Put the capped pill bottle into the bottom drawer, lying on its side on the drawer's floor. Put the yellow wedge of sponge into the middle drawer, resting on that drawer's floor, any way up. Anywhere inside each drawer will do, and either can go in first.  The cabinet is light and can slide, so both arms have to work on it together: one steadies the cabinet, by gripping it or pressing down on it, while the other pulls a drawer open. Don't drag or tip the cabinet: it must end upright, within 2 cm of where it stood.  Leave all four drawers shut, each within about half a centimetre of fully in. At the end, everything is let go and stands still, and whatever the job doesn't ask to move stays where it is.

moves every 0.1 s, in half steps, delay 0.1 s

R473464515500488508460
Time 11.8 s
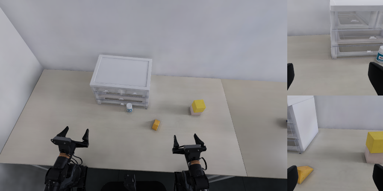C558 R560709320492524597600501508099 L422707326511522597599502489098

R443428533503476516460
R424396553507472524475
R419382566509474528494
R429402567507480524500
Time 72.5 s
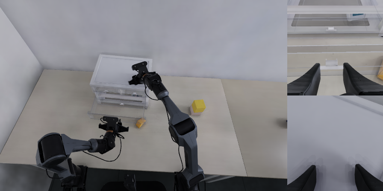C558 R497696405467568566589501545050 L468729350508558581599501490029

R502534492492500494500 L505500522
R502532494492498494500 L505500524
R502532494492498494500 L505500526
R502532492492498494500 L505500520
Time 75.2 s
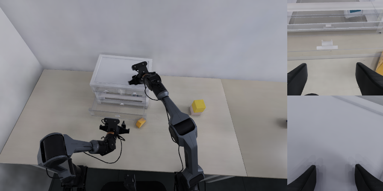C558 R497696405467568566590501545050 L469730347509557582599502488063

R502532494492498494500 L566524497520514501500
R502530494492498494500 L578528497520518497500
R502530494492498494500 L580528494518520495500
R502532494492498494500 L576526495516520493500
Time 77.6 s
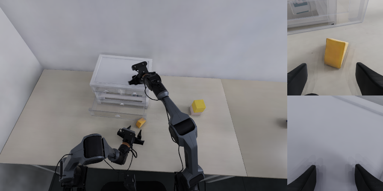C558 R497696405467568566589500545050 L495745342532543584593501464063

R502530494492500494500
R502530494492500494500
R500530492492498496500 L513512519
R502530494492498496500 L524520535
R502532494492498494500 L526524543
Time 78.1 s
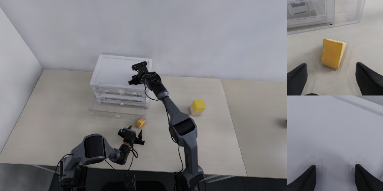C558 R497696405467568566589500545050 L497746343533542584593501463063

R502532494492500494500 L515518531
R502530494492500494500 L509518526
R502532492492500496500 L507516526
R500528494492500496500 L509514526
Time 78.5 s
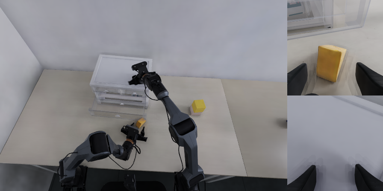C558 R497696405467568566589500545050 L500748348533541585593500464063

R500528494492500496500 L505512524
R502530494492500496500 L505510520
R500528494492500496500 L503510518
R500528494492500496500 L503510518
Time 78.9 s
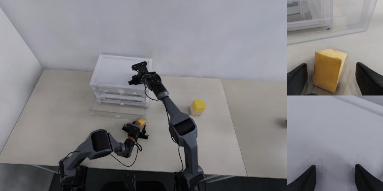C558 R497696405467567566589500545050 L502749352533541585593500464063

R502528494492500496500 L503512518
R500528494494500496500 L503510514
R500528494494500496500 L500508508
R500528494492500496500 L498506504
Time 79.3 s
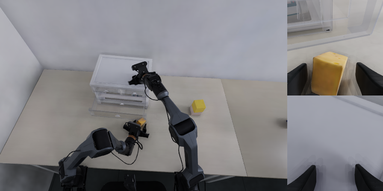C558 R497696405467567566589500545050 L503750355533541585593500464063

R500530494492498496500 L496506504
R502530494492498494500 L496506502
R500528494492498496500 L498504502
R502528494492500494500
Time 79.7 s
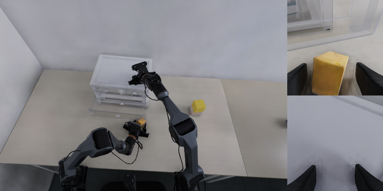C558 R497696405467567566589500545050 L503751355533542584593500463063

R502528496494500496500
R500526496494500496500
R500528494492500496500
R502530494492500496500 L500500500500500500460
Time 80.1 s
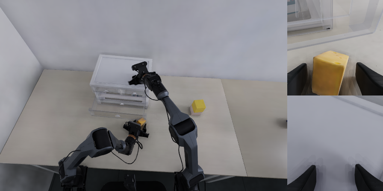C558 R497696405467567566589500545050 L503751355533543584593501463063

R502528494492500496500 L500500500500500500460
R500528494492500496500 L500500500500500500469
R500530494492500496500 L500500500500500500488
R500528494492500496500 L500500500500500500493
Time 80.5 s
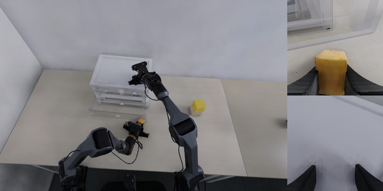C558 R497696405467567566589500545050 L503751355533543584593501463025

R500528494492500496500 L500500500500500500493
R500528494492500496500 L500500500500500500493
R500528494492500496500
R500528494492500496500 L500500500500500500504
R500528494492500496500
R500528496492500496500
R500528496492500496500 L493486474498506500500
R500528496492500496500 L488472448496514502500
R500526494494500496500 L483464433496518502500
R500526494494500496500 L487446427488528503500
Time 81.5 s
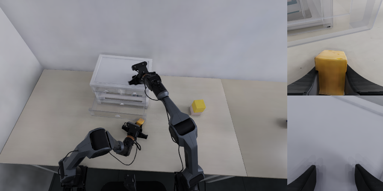C558 R497696405467567566589500545050 L501749351535544583592502460025

R500528496492500496500 L485434431482534503500
R502530494492500496500 L486420447478540505500
R502528494492500496500 L484416461478542509500
R500528494492500496500 L483412467480544511500
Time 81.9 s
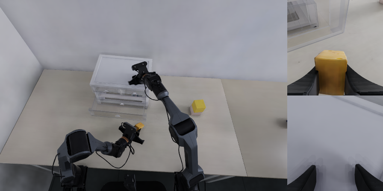C558 R497696405467567566589500545050 L499738341549553570583498444025

R500528494492500496500 L484414461482546511500
R500528494492500496500 L490418460482542509500
R500528494492500496500 L498418464480538509500
R500528494492500496500 L491416486479522513500
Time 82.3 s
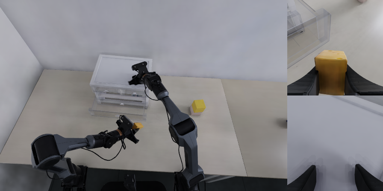C558 R497696405467567566589500545050 L497723336561562550567494426025

R500528496492500496500 L478418505479508517500
R500526496494500496500 L451426534483486523500
R500526496494500496500 L432434553487470525500
R500528496492500496500 L425448561493462522500
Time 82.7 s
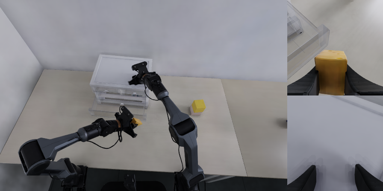C558 R497696405467567566589500545050 L495712337558571540563492423025

R500528494492500496500 L427458561497460518500
R500528494492500496500 L444468549499468512500
R500526496494500496500 L448478552496466508500
R500528494492500496500 L449490560496462506500
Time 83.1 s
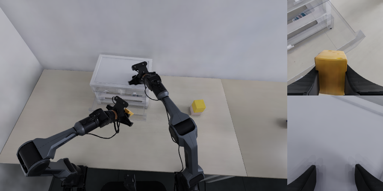C558 R497696405467567566589500545050 L483704348538579548579499439025

R500528494492500496500 L460498552496468504500
R500528494492500496500 L460506554494466502500
R500528496494500496500 L457510560494464502500
R500528496494500496500 L462508552494468502500
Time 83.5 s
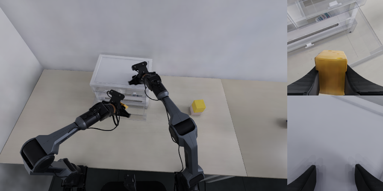C558 R497696405467567566589500545050 L476703358526581553589500455025

R500528494492500496500 L458512552494466502500
R502530494492500496500 L452514556496462502500
R502530494492500496500 L460512546496468500500
R500528494492500496500 L466534540498472500500
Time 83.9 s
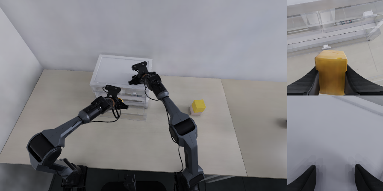C558 R497696405467567566589500545050 L469705367515583555596501473025

R502530494492500494500 L473550531500478500500
R502530494492500496500 L479556529500480500500
R500528494492500496500 L487542519500486500500
R500528494492500496500 L492536510500492500500
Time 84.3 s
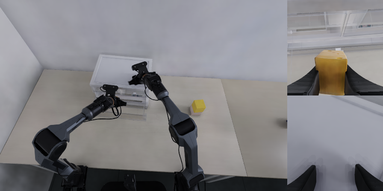C558 R497696405467567566589500545050 L464712372507583555599502485025

R502528494492500496500 L498534504
R500528494492500496500 L500536502500496498500
R500528494492500496500 L500534500
R500528494492500496500 L500528500
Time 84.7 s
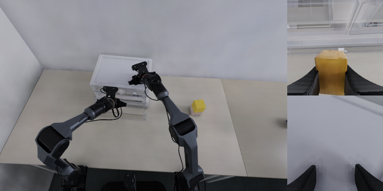C558 R497696405467567566589500545050 L463718373505583555599502488025

R500526496494500496500 L500524500
R500526496494500496500 L500522500500498498500
R500528494492500496500 L498524500
R500528494492500496500 L498524500500496498500
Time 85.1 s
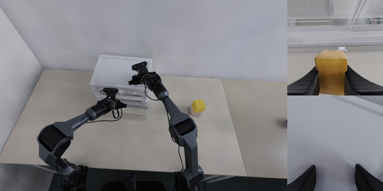C558 R497696405467567566589500545050 L463721373505583555599501489025

R502528494492500496500 L500518498
R500528494492500496500 L500512498
R500528494492500496500 L500508498
R500528494492500496500 L500506498
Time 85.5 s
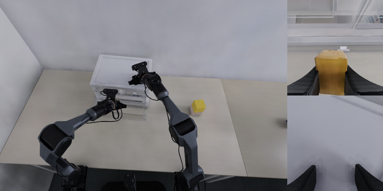C558 R497696405467567566589500545050 L463723374504583556600501491025

R500528496494500496500 L502506498
R500526496494500496500 L502506498
R500528494492500496500 L500504498
R502530494492500496500
R502528494492500496500
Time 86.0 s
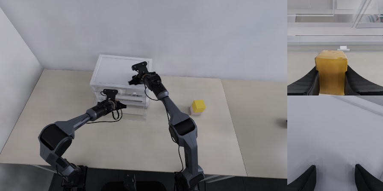C558 R497696405467567566589500545050 L463724374504583555600501491025

R500528494492500496500
R502530494492500496500
R500528494492500496500 L500500500500500500523
R500528494492500496500 L500500500500500500523
R502530494492500496500 L500500500500500500513
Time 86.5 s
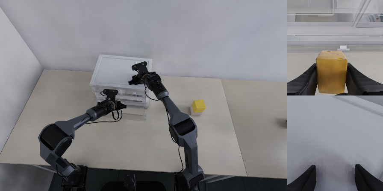C558 R497696405467567566589500545050 L463724373504583555600501491039

R500528494492500496500
R500528494492500496500
R500528494492500496500
R500528494492500496500
R500528496492500496500
R500526496494500496500
R500526496494500496500 L502462496504506500500
R500528496492500496500 L502422494508512500500
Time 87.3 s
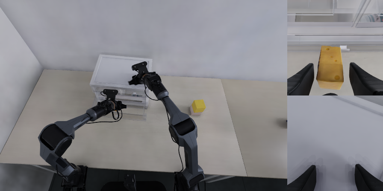C558 R497696405467567566589500545050 L463724373505583556600501491046

R502528494492500496500 L511414475510524494500
R500528494492500496500 L520422459511532487500
R500528496494498496500 L528454445513538481500
R500528494492500496500 L527480439513542479500
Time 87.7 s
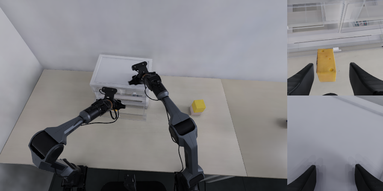C558 R497696405467567566589500545050 L465713369515580558597498477046

R500528494492500496500 L521486441521538477500
R502528494492500496500 L516480445529534477500
R500528494492500496500 L514476449535526474500
R500528494492500496500 L514476449537520474500
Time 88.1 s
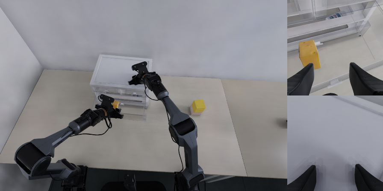C558 R497696405467567566589500545050 L468712358537571560589491456046

R500528494492500496500 L514488453531508475500
R500528496494500496500 L518498453523502477500
R500528496494500496500 L510512462515492483500
R500528494492500496500 L499524470512484489500
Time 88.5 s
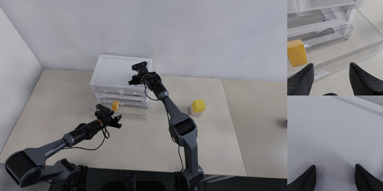C558 R497696405467567566589500545050 L470713350548557566585487449046

R502530494492500496500 L489540488510474502500
R502530494492500496500 L490554502509468512500
R500528494492500496500 L484562509509468522500
R502530494492500494500 L476562507509468528500
